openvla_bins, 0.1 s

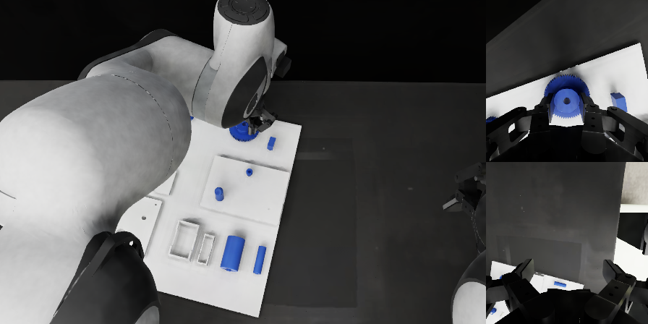R 249 97 507, 0 35 94, 1 94 -35, 85. L 2 -79 881, 0 38 93, 83 52 -21, 31. Camera 822, 0 -38 -93

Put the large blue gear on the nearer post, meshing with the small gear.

128 128 128 128 128 128 255 121 126 121 128 128 128 0
